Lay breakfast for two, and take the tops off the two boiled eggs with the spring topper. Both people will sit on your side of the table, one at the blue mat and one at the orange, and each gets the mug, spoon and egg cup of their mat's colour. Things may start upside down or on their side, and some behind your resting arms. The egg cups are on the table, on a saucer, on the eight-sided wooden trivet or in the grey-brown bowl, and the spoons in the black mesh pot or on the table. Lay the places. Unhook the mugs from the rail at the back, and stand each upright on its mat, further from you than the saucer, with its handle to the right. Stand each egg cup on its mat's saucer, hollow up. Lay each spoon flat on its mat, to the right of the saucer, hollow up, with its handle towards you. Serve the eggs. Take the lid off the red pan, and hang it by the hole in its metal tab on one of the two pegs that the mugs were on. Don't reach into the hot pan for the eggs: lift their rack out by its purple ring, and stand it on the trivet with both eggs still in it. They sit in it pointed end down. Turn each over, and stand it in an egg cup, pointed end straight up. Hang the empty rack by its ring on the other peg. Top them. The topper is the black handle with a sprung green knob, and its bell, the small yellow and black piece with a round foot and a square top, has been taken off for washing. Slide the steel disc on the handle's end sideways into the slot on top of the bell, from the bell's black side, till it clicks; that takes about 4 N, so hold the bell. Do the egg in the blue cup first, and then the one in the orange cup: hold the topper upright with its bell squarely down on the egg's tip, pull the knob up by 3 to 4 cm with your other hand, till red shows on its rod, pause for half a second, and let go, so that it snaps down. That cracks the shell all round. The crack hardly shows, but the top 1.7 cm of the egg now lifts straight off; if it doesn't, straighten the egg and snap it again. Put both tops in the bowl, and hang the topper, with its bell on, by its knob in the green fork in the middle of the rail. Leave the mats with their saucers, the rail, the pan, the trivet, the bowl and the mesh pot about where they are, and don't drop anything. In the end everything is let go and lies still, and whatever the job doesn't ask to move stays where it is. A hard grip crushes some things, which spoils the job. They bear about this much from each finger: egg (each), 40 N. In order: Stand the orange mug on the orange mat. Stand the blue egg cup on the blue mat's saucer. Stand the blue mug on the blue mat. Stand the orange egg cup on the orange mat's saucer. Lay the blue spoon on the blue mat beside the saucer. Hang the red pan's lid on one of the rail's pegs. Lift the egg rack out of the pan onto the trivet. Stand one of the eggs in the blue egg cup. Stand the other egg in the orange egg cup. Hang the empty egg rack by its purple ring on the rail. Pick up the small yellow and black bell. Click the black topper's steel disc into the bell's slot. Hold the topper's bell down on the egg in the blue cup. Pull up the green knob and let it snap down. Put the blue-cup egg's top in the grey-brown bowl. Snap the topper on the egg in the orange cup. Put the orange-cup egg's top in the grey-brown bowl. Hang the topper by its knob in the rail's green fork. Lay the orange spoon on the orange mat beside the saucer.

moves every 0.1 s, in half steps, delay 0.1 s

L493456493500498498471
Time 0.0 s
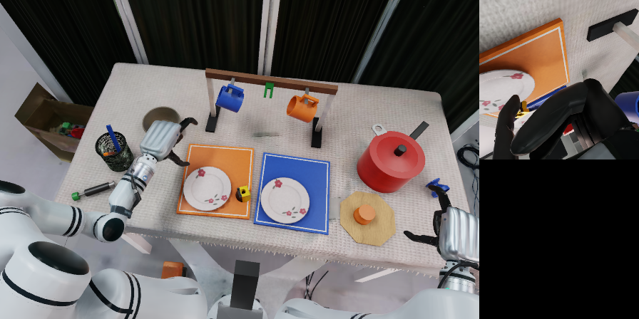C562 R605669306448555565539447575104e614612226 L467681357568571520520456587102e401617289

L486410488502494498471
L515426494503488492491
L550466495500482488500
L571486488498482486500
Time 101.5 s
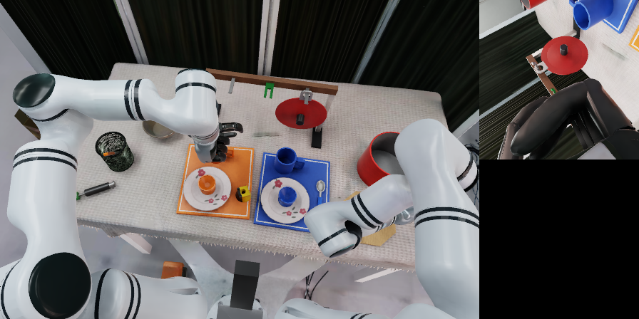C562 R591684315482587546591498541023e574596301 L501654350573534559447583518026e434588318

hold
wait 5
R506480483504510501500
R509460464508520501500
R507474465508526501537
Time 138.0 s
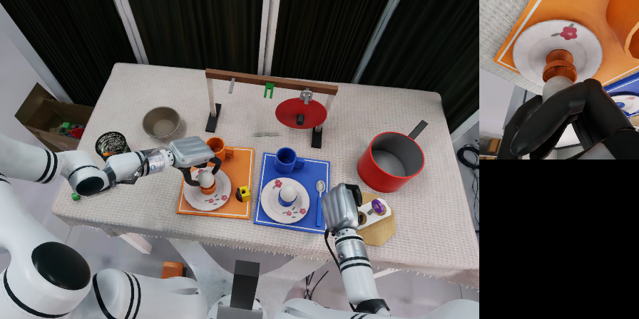C562 R572681313546587520459500591056e559634194 L479685334531587461578499562041e403588301

L498516502
L500512502
L500512502
L500514502
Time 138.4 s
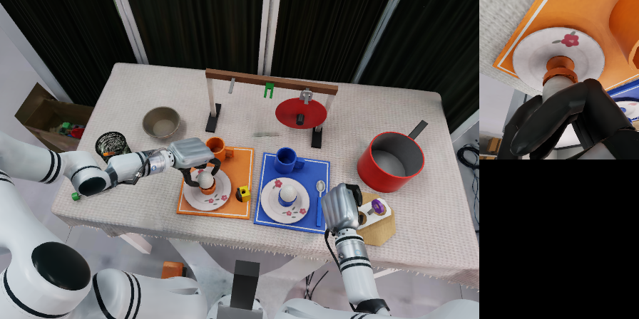C562 R572681313546587520460500591056e559635194 L478688334531587461578501562041e404590302

L500514500
L502508500500500500522
L500504498500500500522
L498504498498500502519
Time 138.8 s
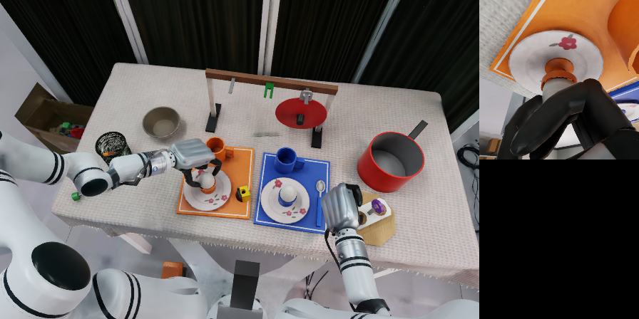C562 R572681313546587520460500591056e559635194 L479690335531587461578500562045e404592302

L498502498500500502506
hold
hold
hold
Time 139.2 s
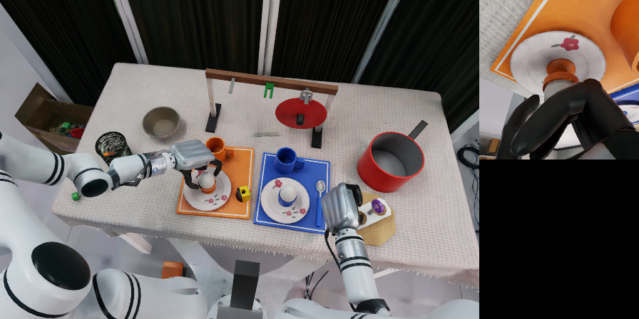C562 R572681313546587520460500591056e559634194 L478690334530587461578500562052e404592302

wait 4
R531500502
R559502502
R546504500
R538506501
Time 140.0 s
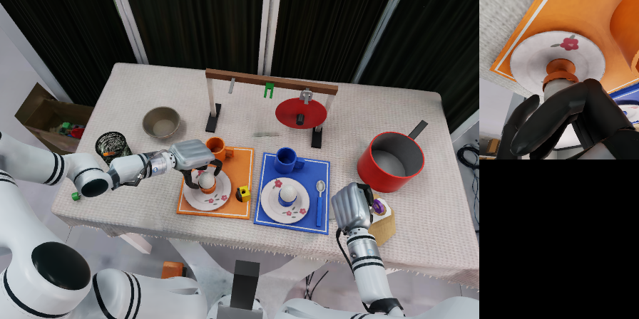C562 R579681313545587520460499592056e565634195 L479690334530587461578500562052e404592302

R547506504
R549516503
R533520506
R519520504 L491480509
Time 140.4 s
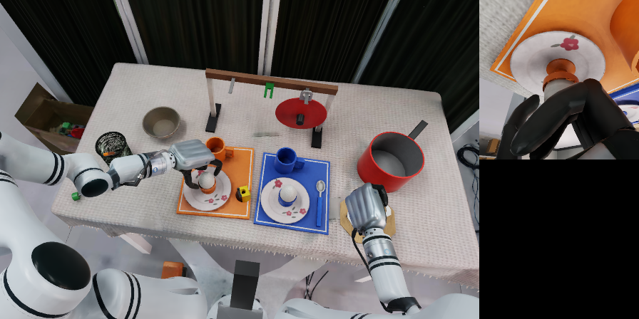C562 R588683314545587520460499592056e572634196 L478690334530587461578500562052e404591302

R510514503 L486466518
R505512503 L487462520
R505510503 L491472511
R502504502500498498460 L495486507
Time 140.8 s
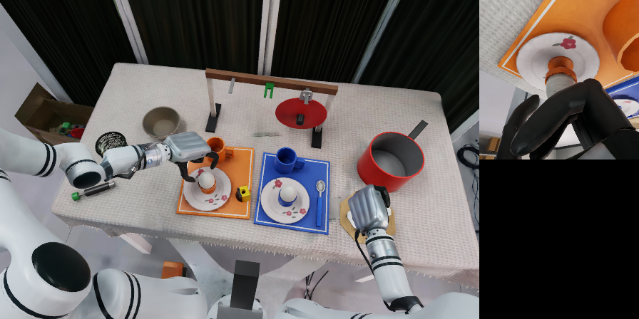C562 R590686315546587520460500592056e573634197 L476684337531587461578501563052e404586302

R500500502500498498460e492504501
R498500500500500500470e490504499
R500500500499498494470
R498502500498498498470
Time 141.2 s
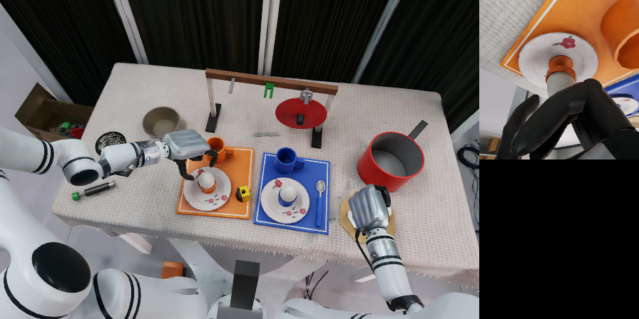C562 R590686315545587520460499592035e573635198 L476683338531587461578501562052e404584302

R498492500
R498484500
R498482500
R498492498
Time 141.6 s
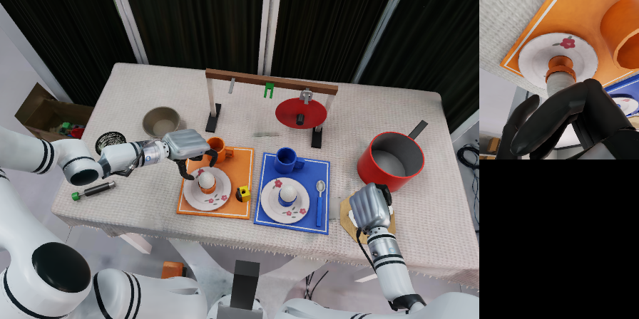C562 R590684315546586520459500591035e574634197 L476683338530587461578500562052e404584302

R498492500
R500490500
R500486500
R500486498
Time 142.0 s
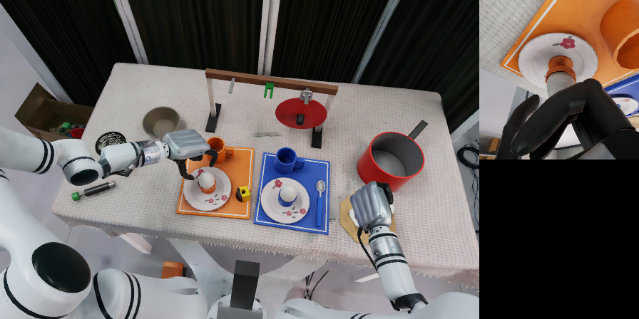C562 R590682315546587520459500591035e575633197 L476683338530587461578500562052e404584302

R500490500
hold
hold
hold
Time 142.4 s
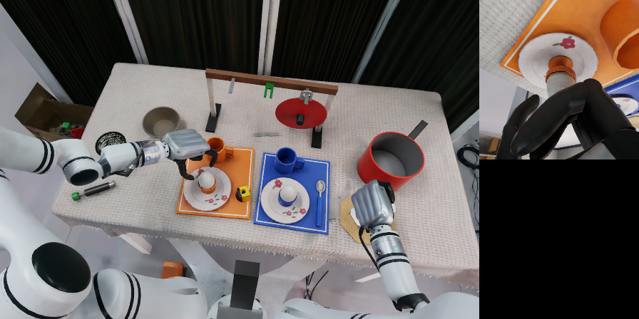C562 R590680315546587520459501591035e576632197 L476683338530587461578500562052e404584302

hold
hold
hold
R481488521498492500490
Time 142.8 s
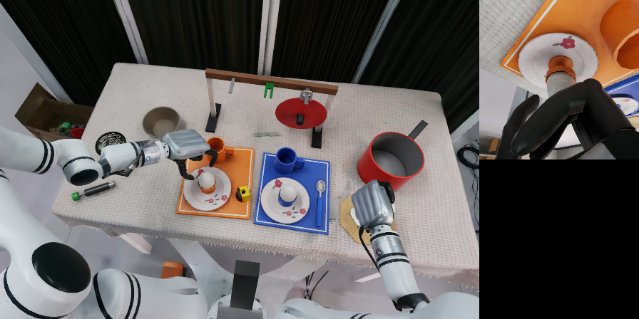C562 R590680315546587520459501591035e578632197 L476683338530587461578500562053e404584302

R463476541494484503490
R454472549494482503490
R456484546494482501490
R452490549494482501490
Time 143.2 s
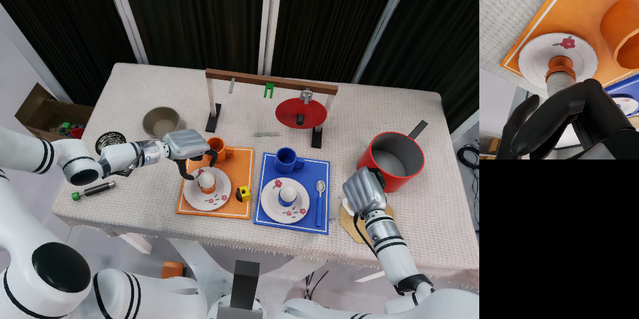C562 R583676323543588522450503587035e589631205 L476683338530587461578500562053e404584302

R454490549494482501490e578482586
R449488543496482503490e568480586
R449482543499480494490
R447488538498484498490
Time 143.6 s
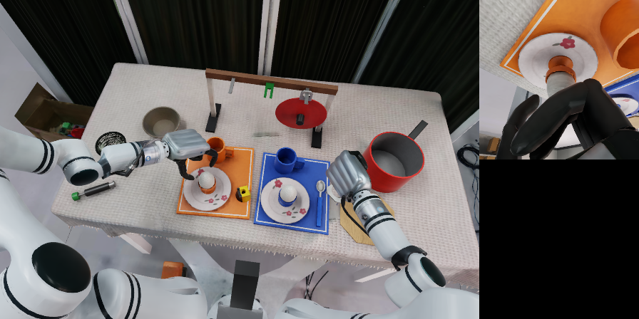C562 R572673332538589524439505579035e602629221 L476683338530587461578500562053e404584302

R444486536500486500490
R440484532500486502490
R442486530500488502490e518486576
R440484530502488502490e517482580
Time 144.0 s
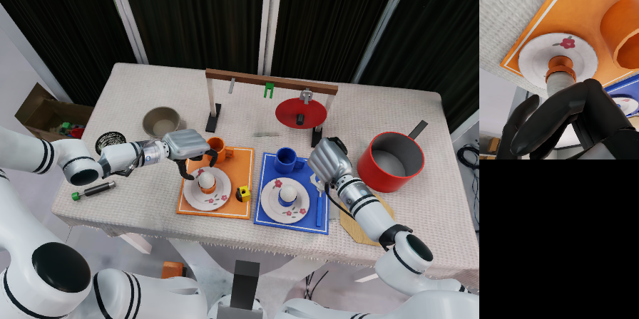C562 R560670340535590528431504573035e606628235 L476683338530587461578500562053e404584302

R444480534505486495490
R444482530504486497490
R441484528500486500490
R440482530500486500490e494478577
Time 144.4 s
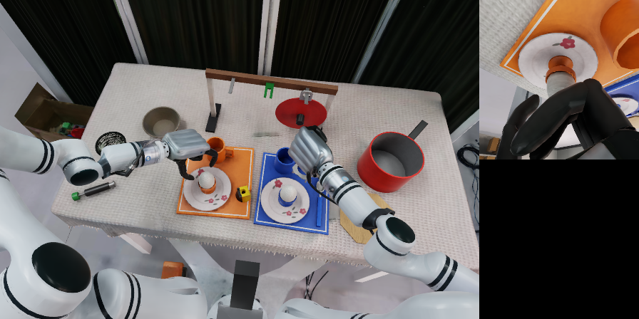C562 R548666346532589533424503565035e608626250 L476683338530587461578500562053e404584302

R444480532502488500490
R444482530504488499490
R440484530502488502490
R440482530502488502490e484462575
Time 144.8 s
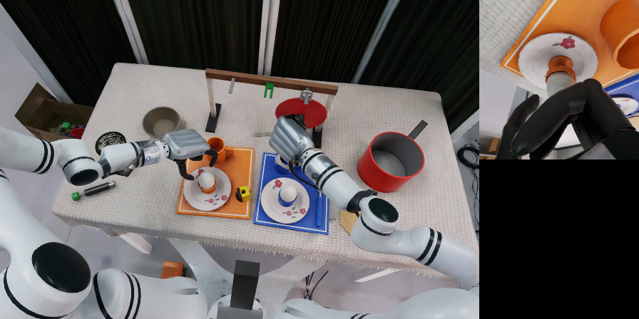C562 R536662352529588537419502558035e605622264 L476683338530587461578500562053e404584302

R440480530502486502490e482452577
R444478534505484495490
R442482532504486497490
R438484531502486500490
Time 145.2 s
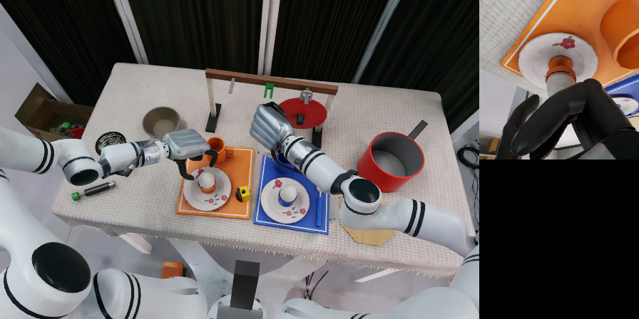C562 R524658358525587542413501550035e601615277 L476683338530587461578500562053e404584302

R438482533502484502490e469462553
R438484533500484502490e468460549
R443488538504480497490
R440494536502478502490
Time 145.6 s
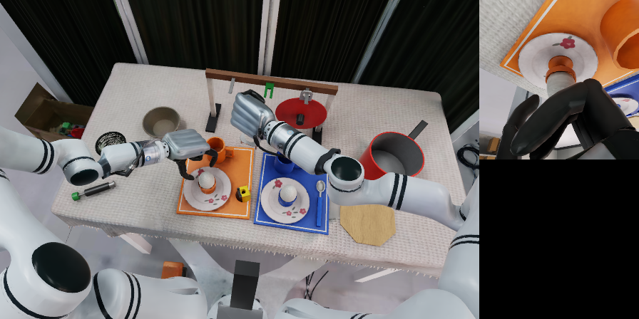C562 R512655365520587545408500540035e595609287 L476683338530587461578500562053e404584302

R444494532502480502490
R460496518500486500490e477488521
R470500516500488500490e480494515
R474504520502488500490
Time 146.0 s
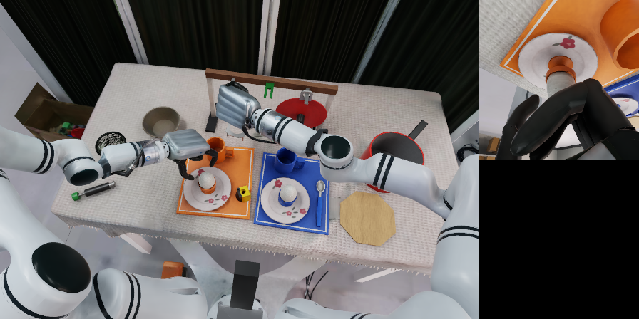C562 R502654371513587547404499529035e589608291 L476683338530587461578500562053e404584302

R474504518500490502490
R473502512500490502490
R482502513500492500490
R485502510500492500490
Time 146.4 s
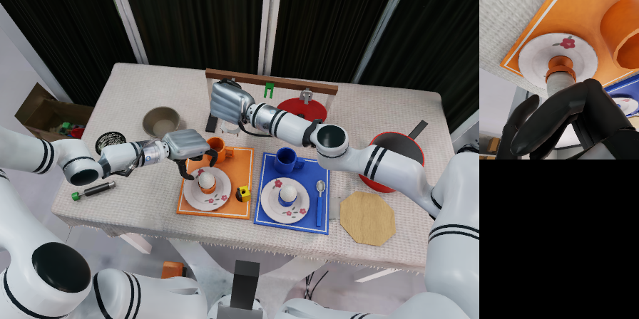C562 R498655374510587549402499522035e586609293 L476683338530587461578500562053e404584302

R485500508502494500490
R487502508500494500490
R487500508
R489500508500496502490
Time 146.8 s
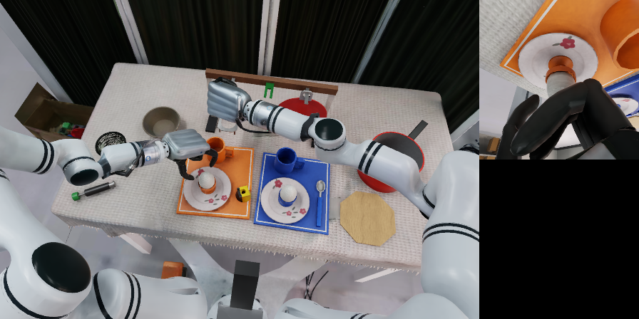C562 R495656376509587549402500518035e583610294 L476683338530587461578500562053e404584302

R490500503
hold
hold
hold
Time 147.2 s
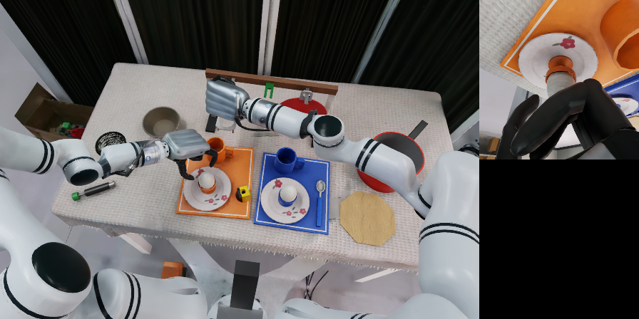C562 R494656377507587549401499516035e582611294 L476683338530587461578500562053e404584302

hold
R501502506498500498490
R502502512
R501500510497500496490
R501500510
R502500512
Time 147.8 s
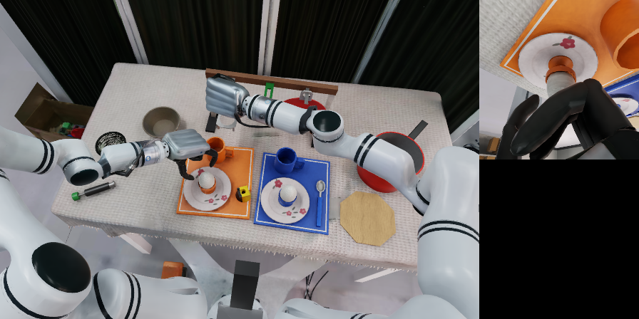C562 R494656379508587548401500516035e581609296 L476683338530587461578500562053e404584302

R504502514
R499502510
R499502510
R499502510
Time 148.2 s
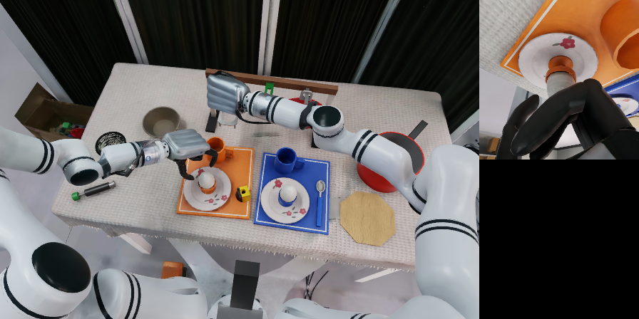C562 R495656381509587548401501516035e579609296 L476683338530587461578500562053e404584302

R499500510
R500502512
R500502512
R499502510
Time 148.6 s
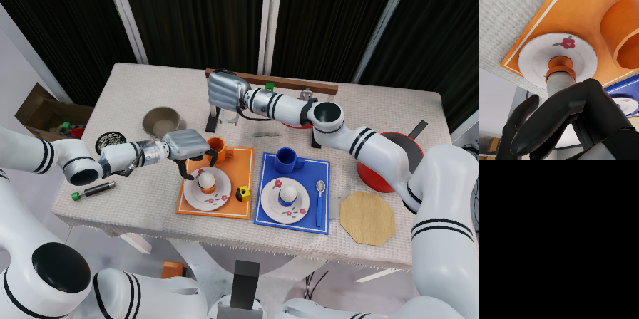C562 R495657384509587548401501517035e577610297 L476683338530587461578500562053e404584302

R499502510
R499502510
R499502508
R499504510
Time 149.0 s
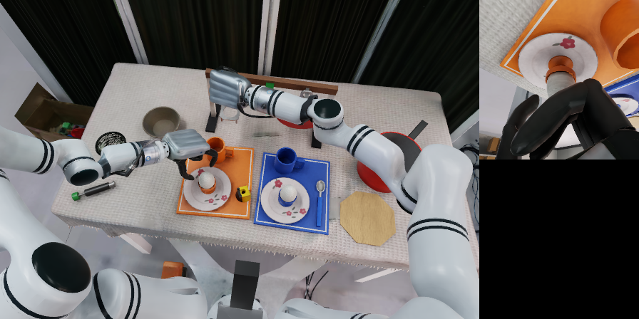C562 R496657386509587548401501516035e575610297 L476683338530587461578500562053e404584302

R499506510
R496502503498500502525
R496500499498500500525
R498500500498500500520
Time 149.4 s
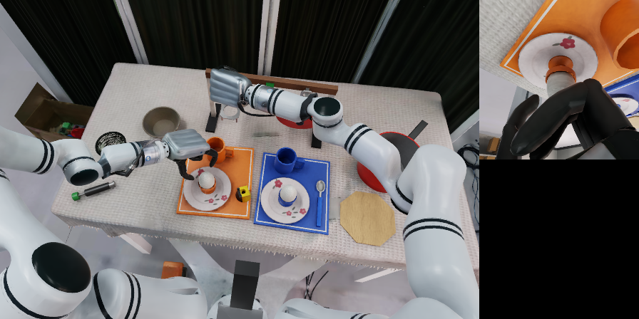C562 R496658388509587548401501516041e574611297 L476683338530587461578500562053e404584302

R500500500500500500506e500508498
Re501510496
hold
hold
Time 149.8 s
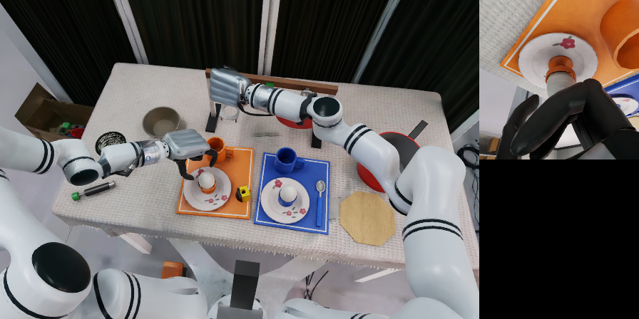C562 R496658388509587548401501517047e574612297 L476683338530587461578500562053e404584302

hold
hold
hold
hold
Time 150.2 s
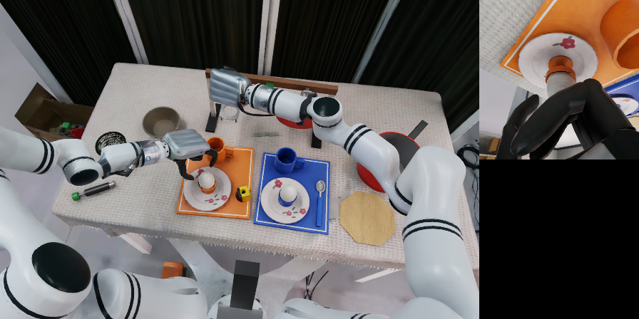C562 R496658388509587548401501517048e574612297 L476683338530587461578500562053e404584302

hold
hold
R502476484502498500500
R504450467504498499500
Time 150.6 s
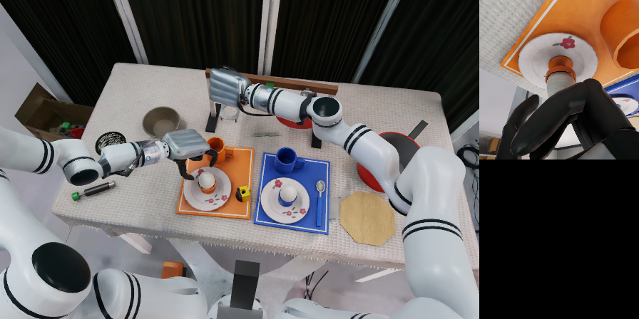C562 R495657387508588548401500516048e575612297 L476683338530587461578500562053e404584302

R509458477
R528482472518498498500
R542492454528496496500
R535498463520498499500
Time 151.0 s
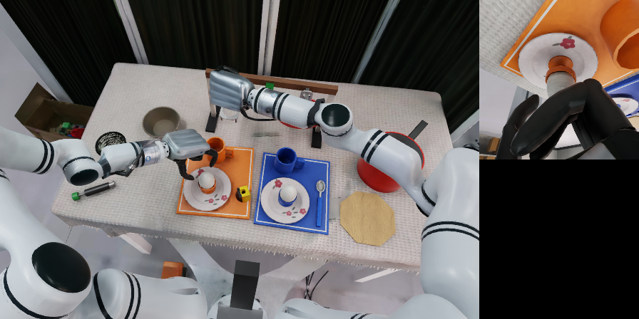C562 R498650379507583556401500513048e584610293 L476683338530587461578500562053e404584302

R536506467520498499512
R543516458526496496512
R540522454522496497508
R538518454520498499500 L518486502495508497500
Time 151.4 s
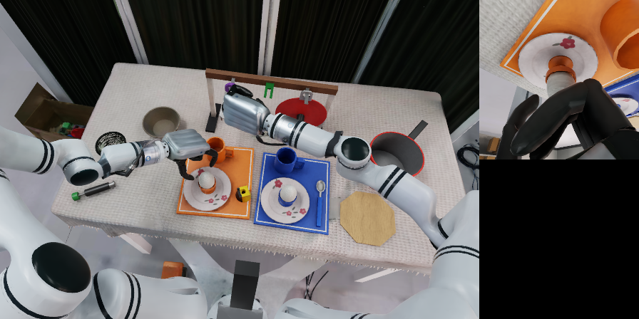C562 R505652371507572570400500510055e592623280 L476683338530587461578500562053e405584303

R539518448524496499500 L535472505494518497500
R541522442524496497500 L540464511498524498500
R541522442522496497500 L543484504498524498500
R541520442522496497500 L548502499498524498500
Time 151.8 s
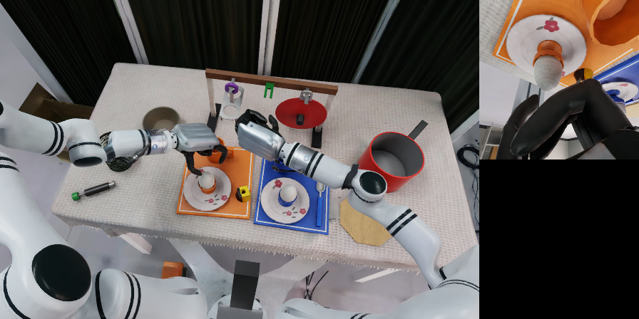C562 R514656360507558581400501507055e594635262 L483678339529584454584501553053e412580307

R541522442522496497500 L554512495495524497500
R523514465514498500500e485522448 L534508495498514498500
R523516465512498500500 L533518491498514498500
R534514451520496497500 L545528490494518497500
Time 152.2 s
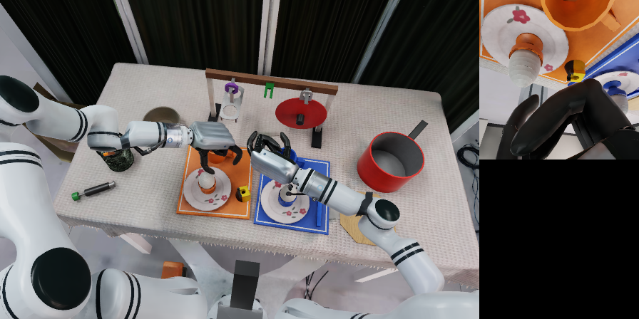C562 R520659350506545589400503505055e592642247 L491679339524582448591500542053e421583313

R539520446520498497500 L553530487494522497500
R523512465512498500500 L533522489498516498500
R516510472510498501500 L519526489498508500500
R518508471512498498500e506496485 L513530488498504500500
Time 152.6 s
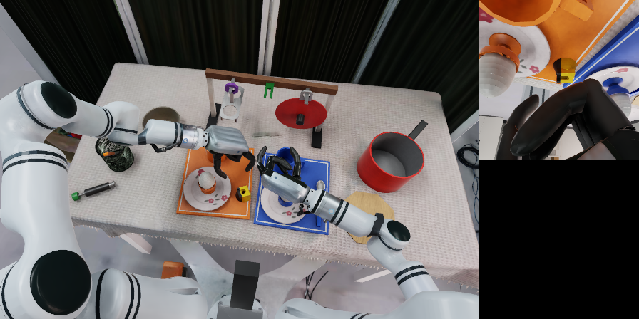C562 R526662341504533594400504503056e589644238 L499684337519580443595500532053e429589316

R519510473510498499500e512492486 L514530486498506500500
R513510476506498501500 L511524490
R511508480504498501500 L509518493
R508506483504498499500 L507514493500502498500
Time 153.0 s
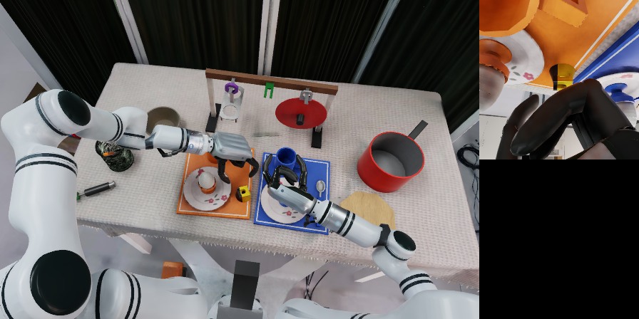C562 R529663336503526597400505502056e590644235 L501689335518580442596500530053e431594317

R506504487504500499500 L505514495
R509506489504500499500e514492500 L505514493498502500500
R509506489504500499500e516490502 L505514493
R509508489502498500500 L505512495
